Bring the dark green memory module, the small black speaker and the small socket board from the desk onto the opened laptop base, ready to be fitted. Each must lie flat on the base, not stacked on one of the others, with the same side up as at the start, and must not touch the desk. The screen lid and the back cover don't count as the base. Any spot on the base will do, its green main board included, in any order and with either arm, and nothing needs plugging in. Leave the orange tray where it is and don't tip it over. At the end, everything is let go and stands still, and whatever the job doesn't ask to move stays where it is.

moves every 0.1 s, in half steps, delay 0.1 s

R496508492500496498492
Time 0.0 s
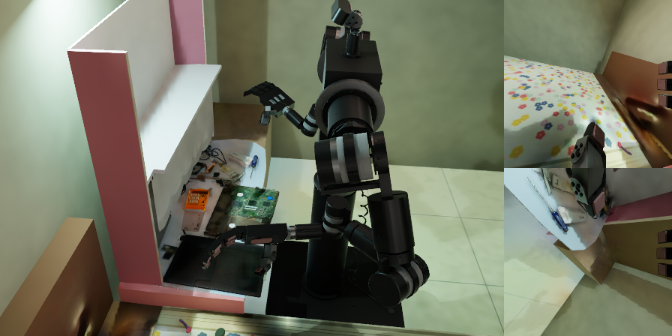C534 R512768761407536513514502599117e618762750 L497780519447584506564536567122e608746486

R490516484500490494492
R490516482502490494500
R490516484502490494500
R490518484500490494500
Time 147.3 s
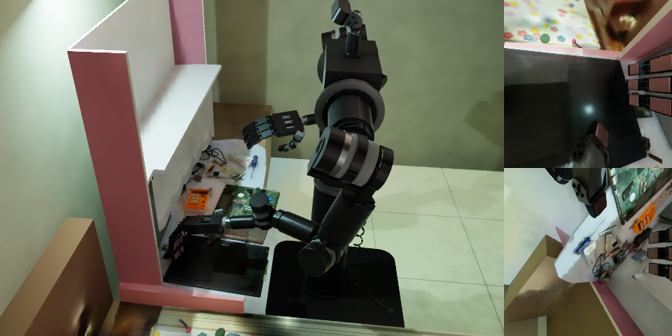C534 R525795736464567435409491541110e650734786 L448823592471570565579479558088e561763532

R508496512 L476504512
R508496512 L478506512
R508496512500502498507 L480502512
R506496510500504498507 L482500510
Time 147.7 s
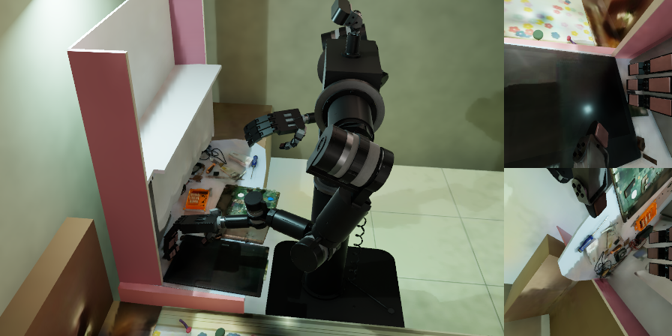C534 R526794739463567436410491543113e651732788 L443824594471570565579479558088e556762535

R506496510 L484500508
R506498508 L486500508
R504498508500502500500 L486500508
R504498506 L488500508
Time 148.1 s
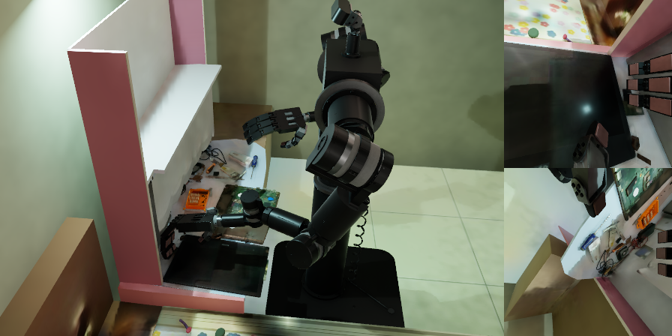C534 R527793741462567436411491544117e653730788 L440824596471570565579479558088e553761537

R504498506 L490500506
R504498506 L490500506
R504498504500502500500 L490500506
R502498504 L492500504
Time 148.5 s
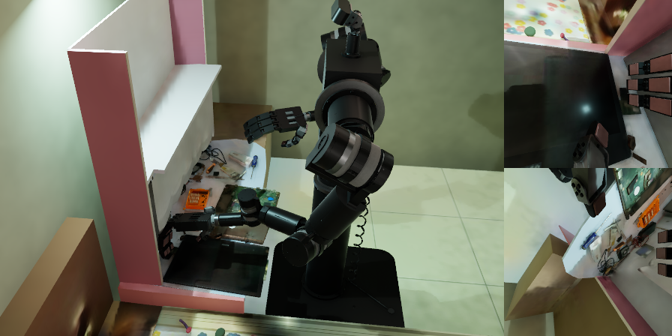C534 R528793743461567437411491545117e654729788 L438824598471570565579479558088e550760539

R502498504 L492500504
R502498504 L494500504
R502498502 L494500502
R502500502 L494500502
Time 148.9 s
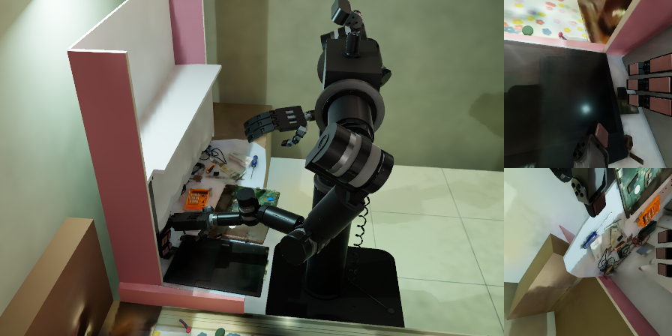C534 R529792743461567437411491545117e654729788 L436824598471570565579479558088e548760540

R502500504 L496500504
R502500502500502500500 L496500504
R502500502 L496500502
R502498502 L496500502
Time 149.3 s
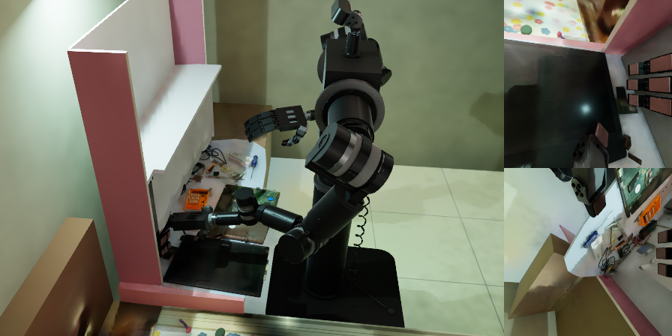C534 R529792744460567437412491546117e655728788 L435824599471570565579479558088e547760540

L496500502
R502500502 L496500502
R502500504 L496500502
L496500502
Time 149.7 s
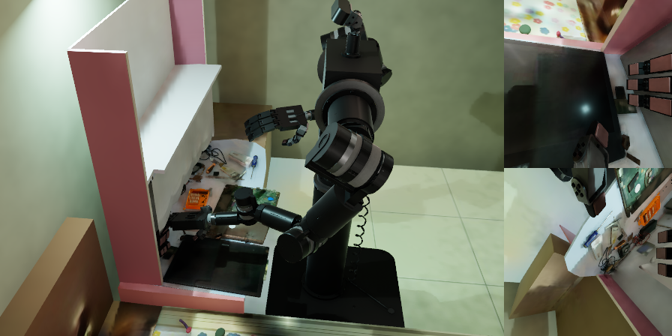C534 R529792744460567437412491546117e655728788 L434824599471570565579479558088e546759541

R502500502 L496500502
R502498502 L494500504
R502500502500502500500 L496500502
hold
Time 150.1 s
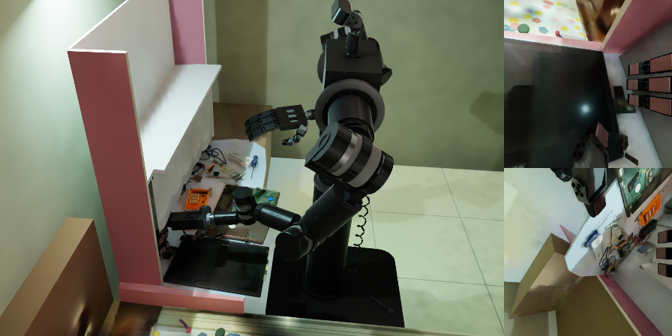C534 R530792745460567437412491546117e655728789 L433825600471570565579479558088e545759541

hold
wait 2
L498500502
L496500502
L496500502502500500500
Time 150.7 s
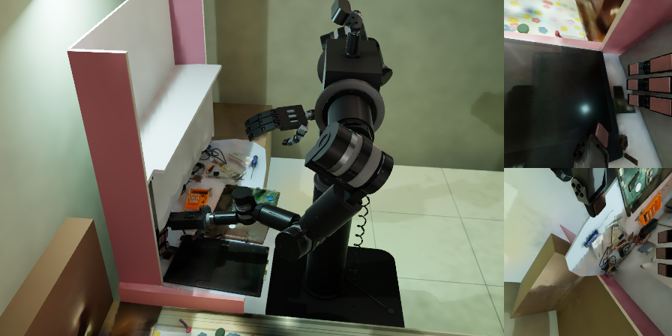C534 R530792745460567438412491547117e655728788 L433825600471570565579479558088e545759542

L496502502
L496502502
L496500502
L496500502
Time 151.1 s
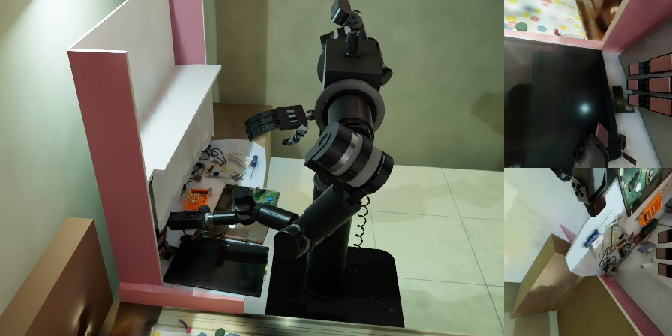C534 R530792745460567438412491547117e655728788 L432825600471570565579479558088e544758542

L496502502
L496502502
L496500504
L496500504
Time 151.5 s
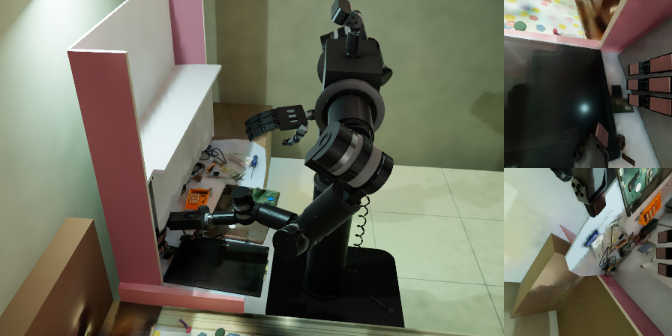C534 R530792745460567438412491547117e655728788 L431825601471570565579479558088e543758542

L494502502
L494502502
hold
L498500502
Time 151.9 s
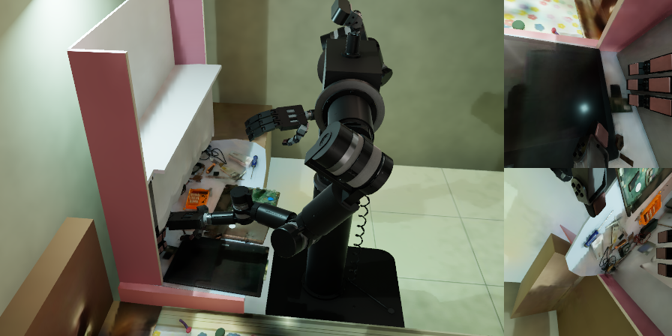C534 R530792745460567438412491547117e655728788 L430825601471570566579479558088e542758543

L496500502
L494500502
L496502502
L496502502
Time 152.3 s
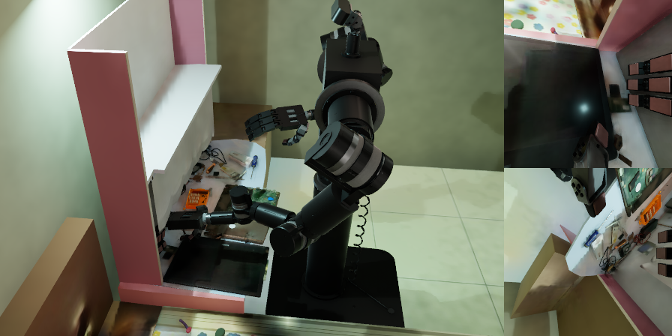C534 R530792745460567438412491547117e655728788 L430825601471570566579479558088e541757543

L496502502
L496500502
L496500502
L496502504
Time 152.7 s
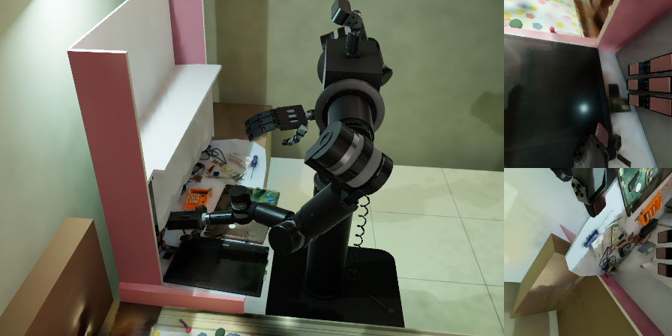C534 R530792745460567438412491547117e655728788 L429826602471570566579479558088e540757544

L496500504
L496500502
L496502502
L494502502
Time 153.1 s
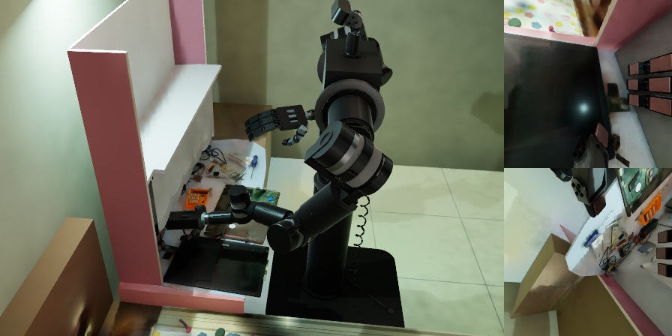C534 R530792745460567438412491547117e655728788 L428826602471570566579479558088e539756545

L496500502
L498502500
L500504500
hold
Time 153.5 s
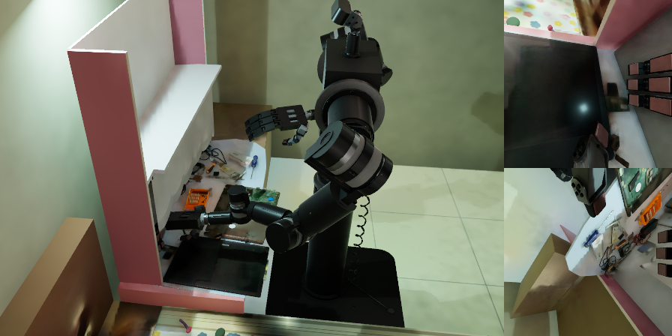C534 R530792745460567438412491547117e655728788 L428826603471570566579479558088e538756545

L500504500
L500500500
L500500500
hold
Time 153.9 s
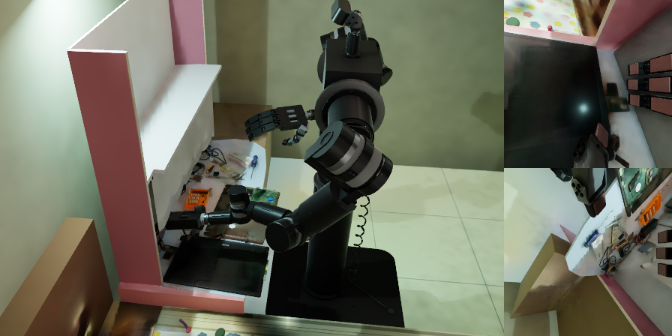C534 R530792745460567438412491547117e655728788 L428827603471570565579479558088e538756545

hold
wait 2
L502504500
L502506500
hold
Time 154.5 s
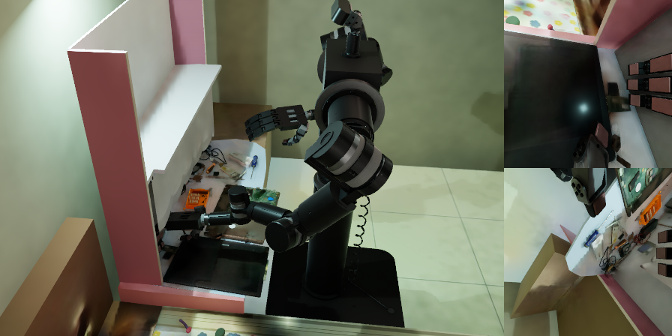C534 R530792745460567438412491547117e655728788 L428827603471570566579479558088e538756545

L502504500
L504504498
L504502498
L504504498
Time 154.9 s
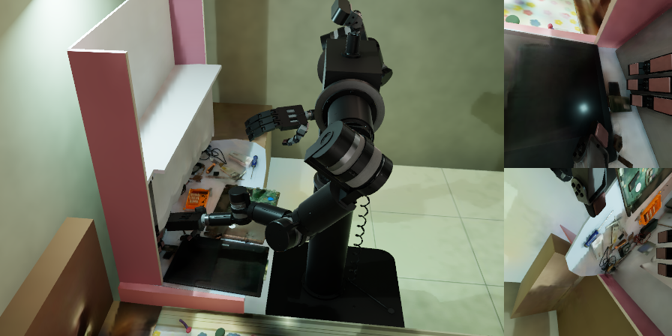C534 R530792745460567438412491547117e655728788 L428828603471570566579479558088e538756545

L504504498
L504502498
hold
L504502500
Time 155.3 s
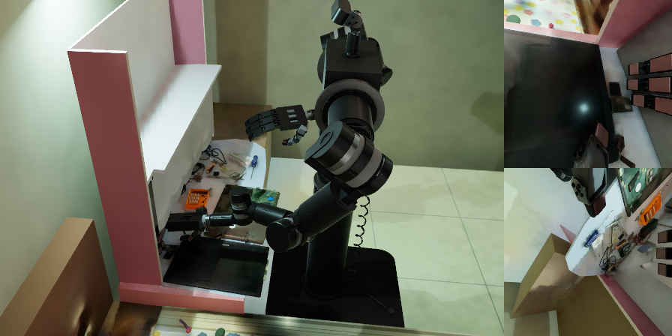C534 R530792745460567438412491547117e655728788 L429828602471570566579479557088e539756545

L506502498
L506500498
hold
L502502498
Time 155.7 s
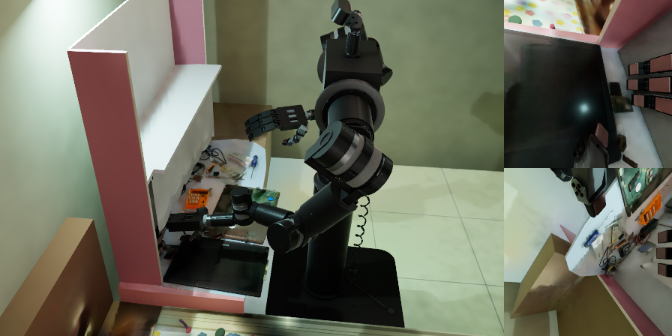C534 R530792745460567438412491547117e655728788 L430828602471570565579479558089e540757544

L504502498
L506502498
L504502498
hold
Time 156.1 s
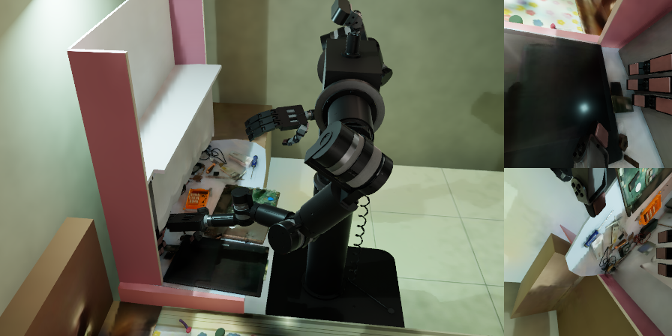C534 R530792745460567438412491547117e655728788 L431828602471570566579479557089e540757544

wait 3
L506498498496500500500
L512498498492502498500
L510500500
L508500500498500500500
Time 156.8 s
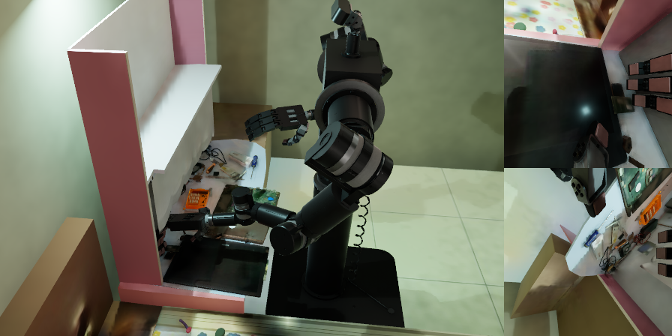C534 R530792745460567438412491547117e655728788 L432828601472572563579481558089e542757544

L510498500494500500500
L510498500494500498500
L510498500496500498500
L508498500
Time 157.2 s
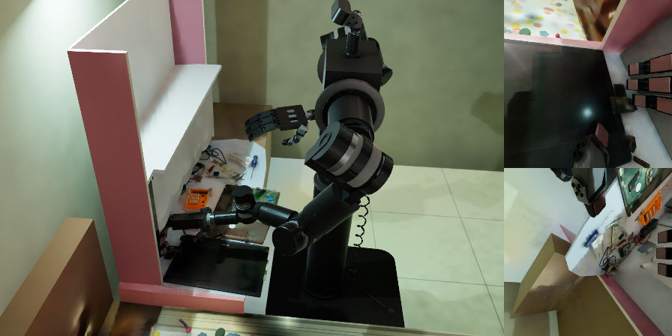C534 R530792745460567438412491547117e655728788 L434828601472575560579482558089e544758545

L508500500498500500500
L508500500
L506498500
L506498500498502500500
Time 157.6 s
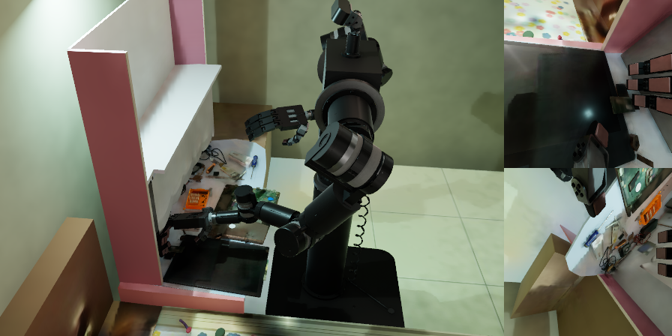C534 R530792745460567438412491547117e655728788 L436828601473576559579483559089e545758545

L506500500
L504500498
L504498498
L504500500498500498500
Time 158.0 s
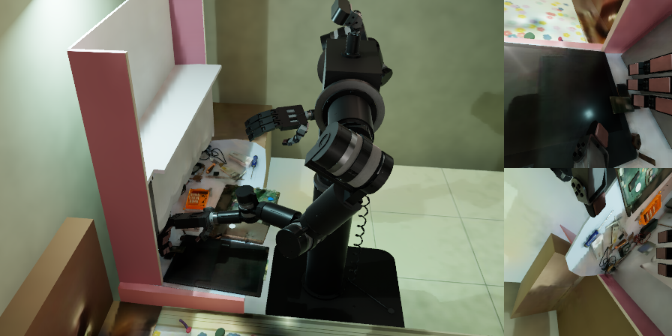C534 R530792745460567438412491547117e655728788 L437827600473577558580484558089e546758544

hold
L504498500
L504498500e498502490
L504500500498500500500e496502492
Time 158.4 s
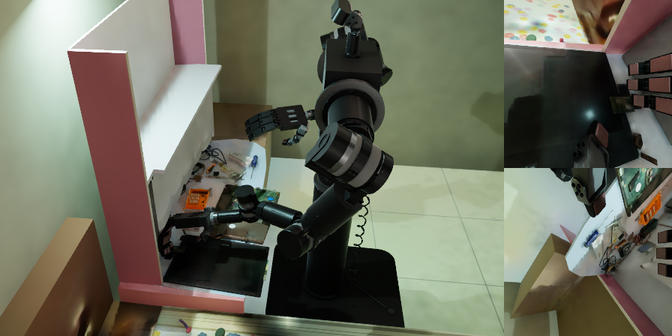C534 R530792745460567438412491547117e655728788 L438827600474577558580483558089e547758544

L504498500
L504498500
L504500500
L504500500498500500500
